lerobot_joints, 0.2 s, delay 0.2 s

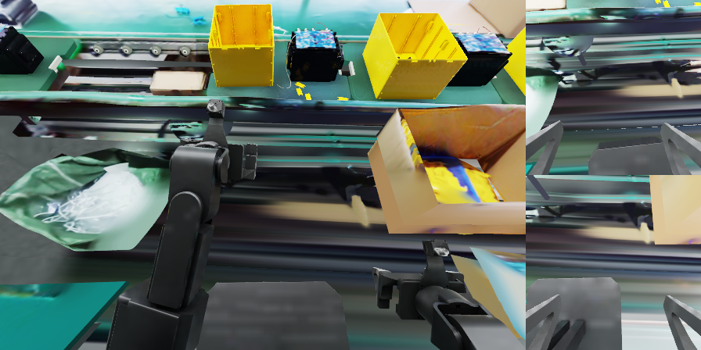R joints 22 50 55 -131 -34 -66 26, 268 -248 154, 56 -2 -83, -3 -100 0, 99. L joints 1 2 -15 115 -6 7 -78, 501 110 241, 63 -7 -77, -11 -99 0, 99. Torso joints 14. Base. Camera 217 27 667, 48 0 -88, -1 -100 -1
{"right_j1.pos": 22.1, "right_j2.pos": 50.1, "right_j3.pos": 55.1, "right_j4.pos": -131.2, "right_j5.pos": -33.6, "right_j6.pos": -65.7, "right_j7.pos": 25.8, "right_grip.pos": 99, "left_j1.pos": 1.0, "left_j2.pos": 2.1, "left_j3.pos": -15.4, "left_j4.pos": 115.0, "left_j5.pos": -5.6, "left_j6.pos": 7.2, "left_j7.pos": -77.6, "left_grip.pos": 99, "t1.pos": 14.2, "forward.pos": 0.0, "left.pos": 0.0, "turn_left.pos": 0.0}

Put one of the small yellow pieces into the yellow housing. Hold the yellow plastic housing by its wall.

{"right_j1.pos": 22.1, "right_j2.pos": 50.2, "right_j3.pos": 55.1, "right_j4.pos": -131.2, "right_j5.pos": -33.7, "right_j6.pos": -65.7, "right_j7.pos": 25.8, "right_grip.pos": 99, "left_j1.pos": 1.0, "left_j2.pos": 2.1, "left_j3.pos": -15.4, "left_j4.pos": 115.0, "left_j5.pos": -5.6, "left_j6.pos": 7.2, "left_j7.pos": -77.6, "left_grip.pos": 99, "t1.pos": 14.3, "forward.pos": 20.2, "left.pos": -0.1, "turn_left.pos": 0.2}
